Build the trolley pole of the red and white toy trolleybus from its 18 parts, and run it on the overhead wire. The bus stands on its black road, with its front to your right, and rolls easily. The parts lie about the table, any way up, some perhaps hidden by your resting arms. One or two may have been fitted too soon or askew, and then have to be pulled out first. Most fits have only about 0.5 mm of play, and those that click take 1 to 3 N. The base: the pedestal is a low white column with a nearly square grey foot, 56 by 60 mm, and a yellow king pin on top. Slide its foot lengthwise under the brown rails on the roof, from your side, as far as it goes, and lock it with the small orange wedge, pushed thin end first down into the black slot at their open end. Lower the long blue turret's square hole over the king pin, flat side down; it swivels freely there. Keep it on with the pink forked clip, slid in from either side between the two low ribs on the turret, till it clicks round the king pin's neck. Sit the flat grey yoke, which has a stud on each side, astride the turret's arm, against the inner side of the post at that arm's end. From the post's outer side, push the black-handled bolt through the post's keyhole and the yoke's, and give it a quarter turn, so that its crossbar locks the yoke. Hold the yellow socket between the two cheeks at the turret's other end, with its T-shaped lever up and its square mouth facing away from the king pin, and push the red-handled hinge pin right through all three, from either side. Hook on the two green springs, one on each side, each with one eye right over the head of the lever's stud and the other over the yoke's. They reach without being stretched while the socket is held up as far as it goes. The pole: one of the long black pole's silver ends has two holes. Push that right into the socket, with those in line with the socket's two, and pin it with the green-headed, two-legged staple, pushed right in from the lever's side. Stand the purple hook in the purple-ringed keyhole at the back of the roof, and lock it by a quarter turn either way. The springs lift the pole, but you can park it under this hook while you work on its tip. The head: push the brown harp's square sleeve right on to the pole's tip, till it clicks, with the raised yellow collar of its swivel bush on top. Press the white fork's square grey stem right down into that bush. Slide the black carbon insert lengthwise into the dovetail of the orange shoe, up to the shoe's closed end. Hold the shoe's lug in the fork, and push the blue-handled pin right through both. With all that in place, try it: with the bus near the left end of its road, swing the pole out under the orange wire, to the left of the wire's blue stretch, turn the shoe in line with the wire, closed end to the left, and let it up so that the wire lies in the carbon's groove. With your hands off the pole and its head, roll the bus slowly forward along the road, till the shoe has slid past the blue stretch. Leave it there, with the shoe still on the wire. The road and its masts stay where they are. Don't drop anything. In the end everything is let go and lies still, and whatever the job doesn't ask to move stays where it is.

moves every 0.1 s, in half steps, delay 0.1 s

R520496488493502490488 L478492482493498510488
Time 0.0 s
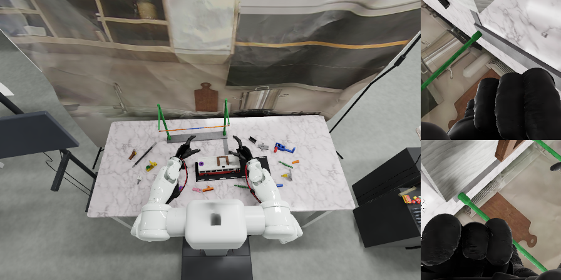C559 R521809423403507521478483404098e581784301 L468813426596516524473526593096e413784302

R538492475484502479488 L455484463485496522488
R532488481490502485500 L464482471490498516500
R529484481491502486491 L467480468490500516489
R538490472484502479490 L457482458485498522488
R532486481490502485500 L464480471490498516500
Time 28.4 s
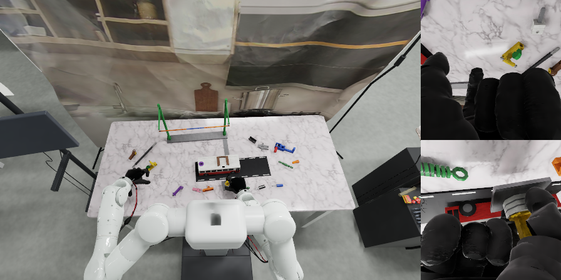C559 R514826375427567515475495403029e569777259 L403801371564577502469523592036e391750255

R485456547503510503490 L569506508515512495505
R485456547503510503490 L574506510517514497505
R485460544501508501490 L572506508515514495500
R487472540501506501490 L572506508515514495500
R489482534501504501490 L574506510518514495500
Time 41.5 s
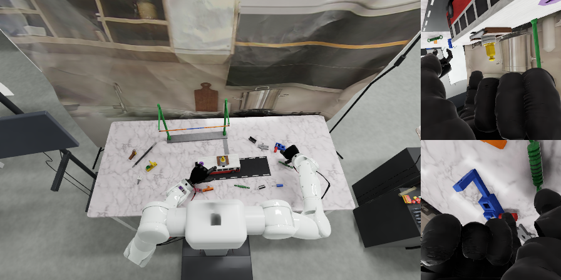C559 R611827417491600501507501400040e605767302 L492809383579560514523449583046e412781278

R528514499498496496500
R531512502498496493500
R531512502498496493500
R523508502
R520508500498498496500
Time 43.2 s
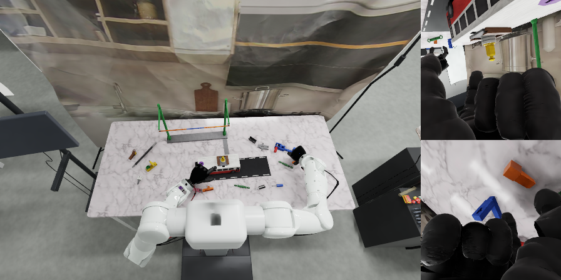C559 R624833418500600499512499401039e607764308 L492809383579560514523449583046e412781278

R503530500
R501524501500500500493
R504520504501502499492
R500522503
R499518501
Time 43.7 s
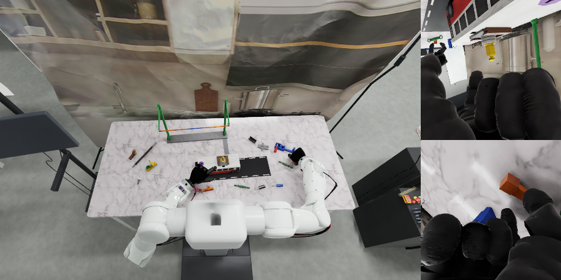C559 R626839418502600500512500401026e606765311 L492809383579560514523449583046e412781278

R501516501
R501512501
R500512503
R499510504
R499510501500500500494
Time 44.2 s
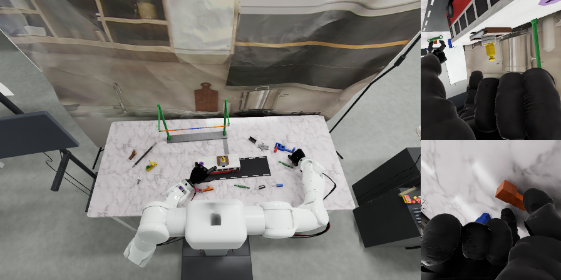C559 R626842418502600500511500401026e605766313 L492809383579560514523449583046e412781278

R497506500500500500494
R496506502500500500494
R496506502
R496506502501500501484
R497504500501500501485
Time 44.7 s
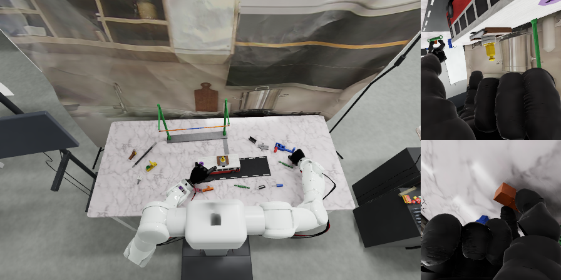C559 R627843418502600500512500401014e604766313 L492809383579560514523449583046e412781278

R497504500500500500492
R497504500500500500492
R497504500500500500492
R497502500
R497502497
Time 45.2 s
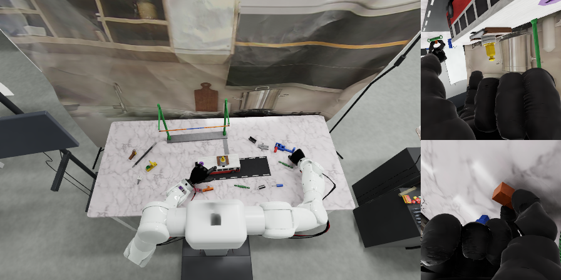C559 R627843418502600501512501401011e604766313 L492809383579560514523449583046e412781278

R499502499
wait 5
R499488499
R499472499
R501460501
R506450506
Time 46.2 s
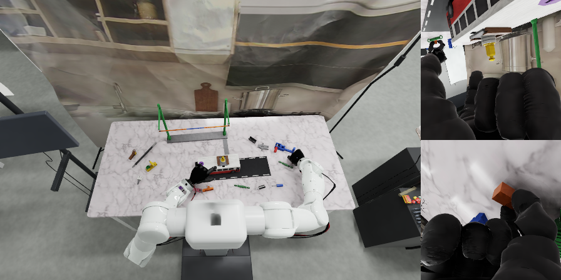C559 R625842417502600499512499401011e605766312 L492809383579560514523449583047e412781278

R506466506
R506482506
R504490504
R504490504
R506490506
R506488506
R504490507
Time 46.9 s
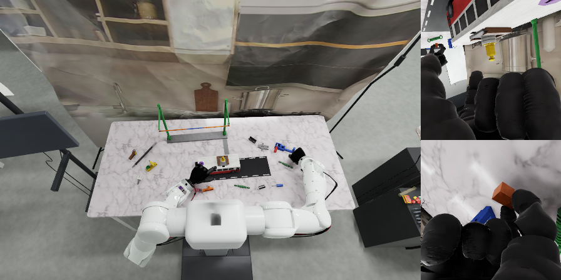C559 R626838417502600500512499401011e606764310 L492809383579560514523449583047e412781278

R502494504
hold
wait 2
Re518476504
Re536452509
R501506496e537440516
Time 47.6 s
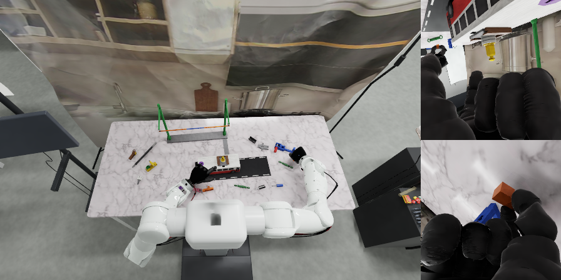C559 R626836418501600502511501401011e608762310 L492809383579560514523449583047e412781278

R498506496e534438522
R514500494e532432525
R528490497500504494492
R533486501503508497492
R527486501503508500492
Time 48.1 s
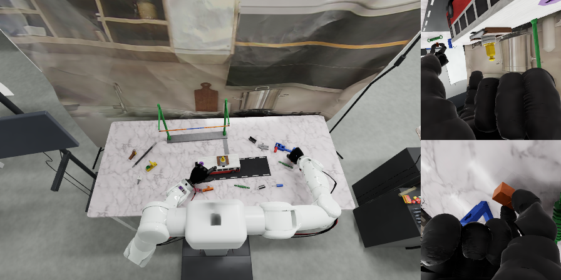C559 R623838418502600499514499401011e613753314 L492809383579560514523449583047e412781278

R516492498e513472507
R510500496
R501510490
R501506493
R503502497
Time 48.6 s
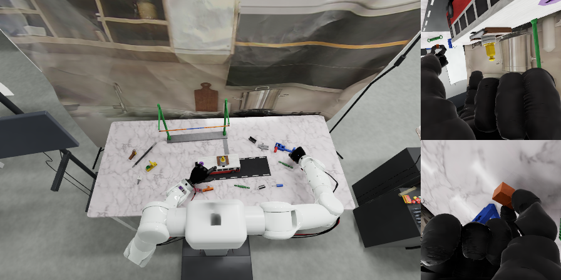C559 R626837418502600500512500401011e615750315 L492809383579560514523449583047e412781278

hold
hold
hold
hold
R486476500495502514492 L484468499
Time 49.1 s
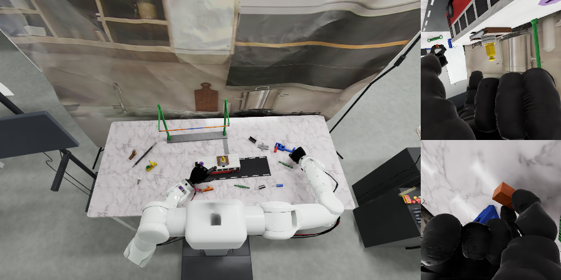C559 R626837418502600500511500401011e615749315 L492809383579560514523449583047e411781277

R470454502488502530492 L470434499
R466438506487502534492 L460418501
R468438508487504534492 L462418499
R468440505487504531492 L462420499
R468440505487502531492 L463418498
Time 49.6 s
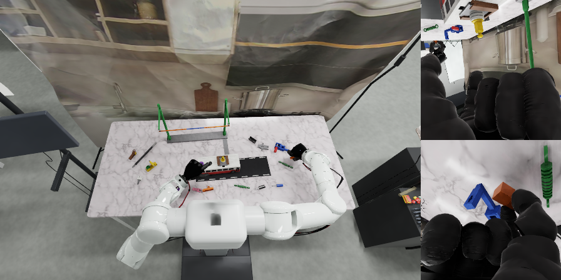C559 R618825418475596488510490401011e616746316 L485793383579559514523450583047e405777275

R468440505487502534492 L462418497
R468440508487504534492 L462420497
R462446505485504533492 L476452499
R459446505487504531492 L492484500
R451454505488504530492
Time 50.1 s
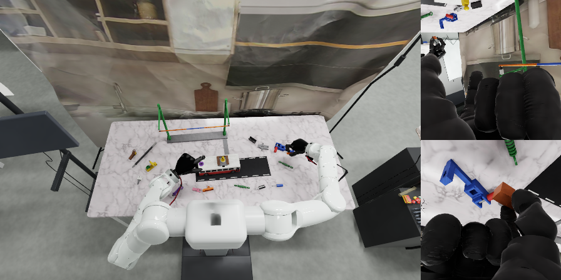C559 R608811418446581477511480403011e616745319 L477777383579559515523449583047e399772274

R442460503486504529492
R458476501490500516492
R455482501492500511492
R439482500489504517492
R439484497489502517492
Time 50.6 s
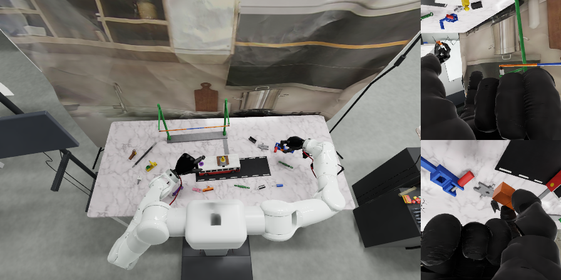C559 R596802419431566472512472405011e615744321 L477777383579560514523449583047e399772274

R439492494488502513492
R432492496488504513492
R425490495488502513492
R455496495493500507492
R452496495493502510492
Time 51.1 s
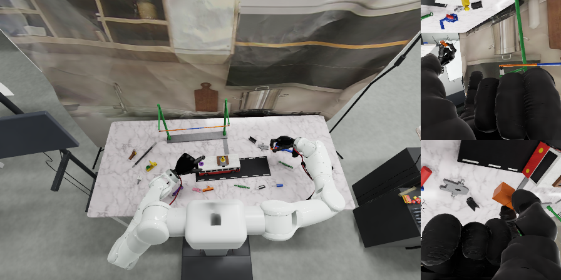C559 R581798418422554469513465407011e615745320 L477777383579560514523449583047e399772274

R438494496488504513492
R422492495488502513492
R450496497495500509492
R452494495493500510492
R438492496489504512492
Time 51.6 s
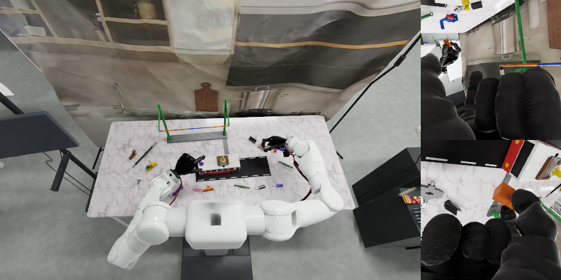C559 R568796418416544468513459410011e614747321 L477777383579560514523449583047e399772274

R422490495488504513492
R450496494493500510492
R452496495493500510492
R438492496489504512492
R421488493488504516492
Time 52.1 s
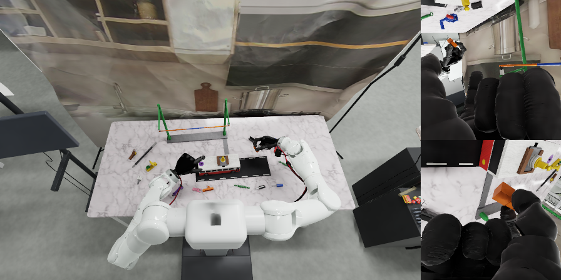C559 R554794418411533468514452413011e613749322 L477777383579560514523449583047e399772274

R449494495493500510492
R452496495492500509492
R441492498489504512492e490508513
R422486497489504514492
R452492495493500507492
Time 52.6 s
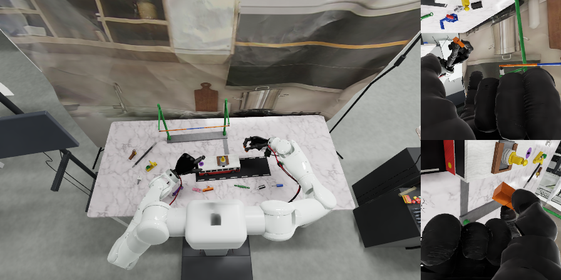C559 R539792418407520469516446417011e610753324 L477777383579560514523449583047e399772274

R450492494493500510492
R438490498490504513492
R421486496489504514492
R452494495493502510492
R453494494493502510492
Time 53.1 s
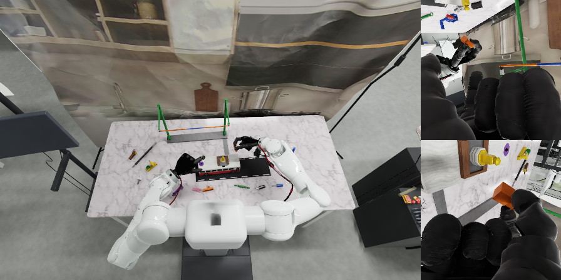C559 R524789417405509471519441421011e606757327 L477777383579560514523449583047e399772274

R439492497489504512492
R421486493488502516492
R452492495493500510492
R453492497495502509492
R439490500489504512492
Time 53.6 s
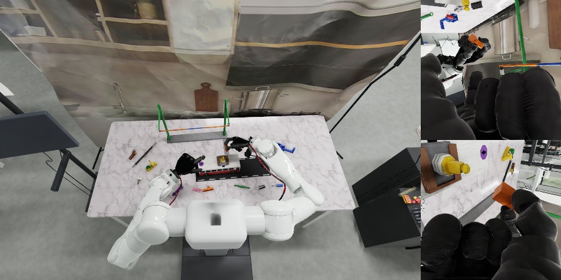C559 R511787417404498473522437425011e601761329 L477777383579560514523449583047e399772274

R421486493488502516492
R452492495493502510492
R455494495493504510492
R439496497489506512492
R422492492486504514492
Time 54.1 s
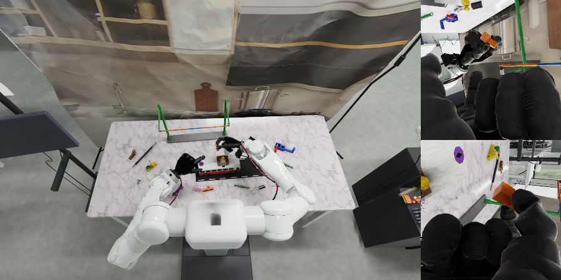C559 R498785417403486479525433430011e594766331 L477777383579560514523449583047e399772274

R423500493485506516492
R425508492483508514492
R428512492485508513492
R429514493483508514492
R429520493481510515492
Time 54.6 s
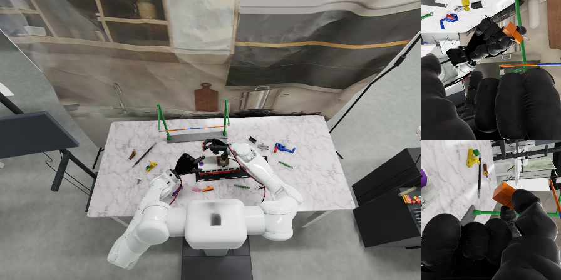C559 R479785416405472488529428437011e582774332 L477777383579560514523449583047e399772274

R429524490480510512492
R430526489480510512492
R429528490482512513492
R435528490482510513492e432528479
R456518491486506509492
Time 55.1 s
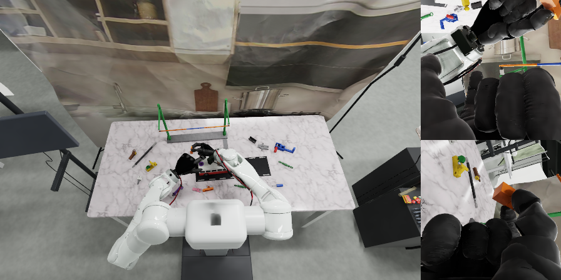C559 R461791414408460503532422446011e567781330 L477777383579560514523449583047e399772274

R469514498489506506492
R469514501492508506492
R467512496490506507492
R473510496492504506492
R480508498494504506492
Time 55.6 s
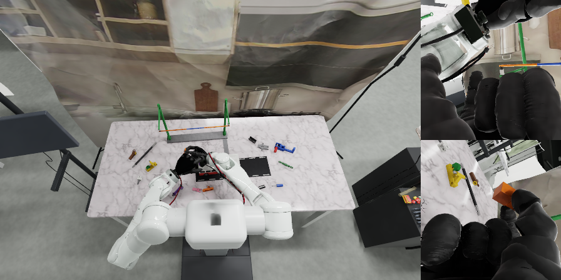C559 R453794413411456512533419452011e558784327 L477777383579560514523449583047e399772274

R483506498496504504492
R484508499496502504492
R484504499496502504492
R484506499
R483504498496502504492
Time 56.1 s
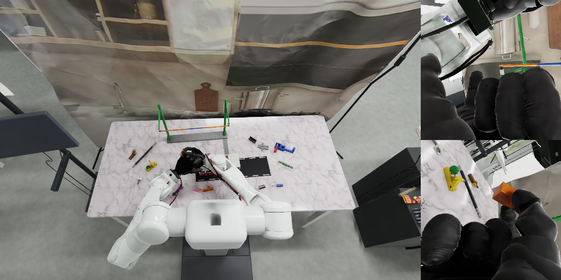C559 R449796413413454515535419454011e554785326 L477777383579560514523449583047e399772274

R490504499
R496500499
hold
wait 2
Le476484510
Le455468521
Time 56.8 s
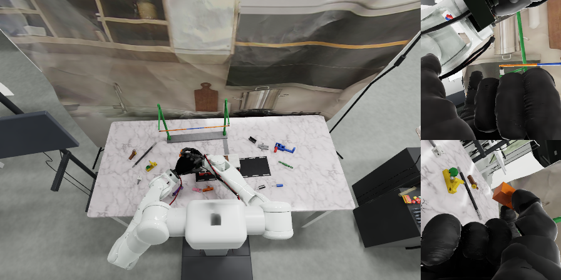C559 R447796413413453516535418455011e552785326 L477777383579559515523449583047e398771274

L503502497e447460529
Le447454532
Le444448538
hold
hold
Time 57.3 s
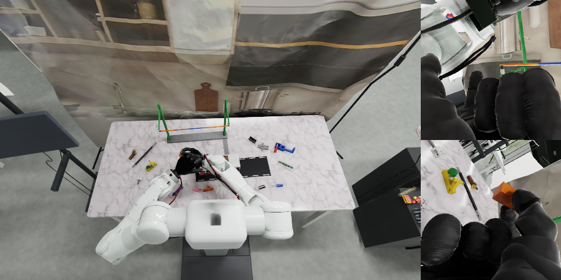C559 R447796413413453517536418455011e552785326 L477777383579559514524449583047e388764279

L497500503
hold
hold
L489506503497494486500
L477510506491488472500
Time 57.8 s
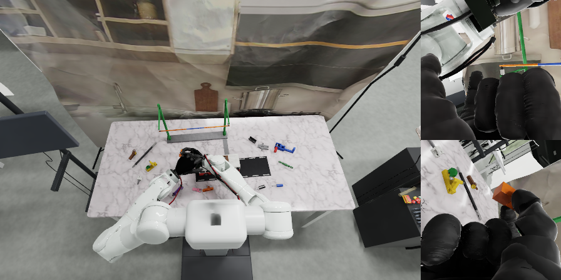C559 R447796413413453517536418455011e552785326 L477776383580558515522449583047e386762280

L470522508485484469500
L470520508487484468500
L470518508487484468500
L470520508487484468500
L472518506488484469500
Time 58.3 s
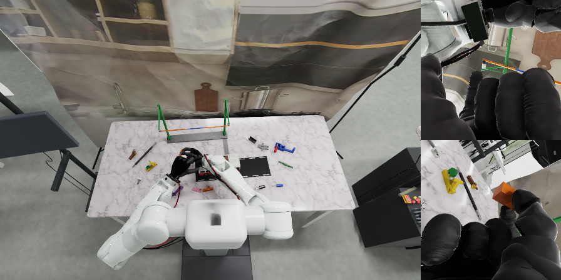C559 R447796413413453517536418455011e552785326 L471779385592534520497455589047e391765274

L472520506487484471500
L473518505487486468500
L475518506487486468500
L475520506487486468496
L475520506487486468500
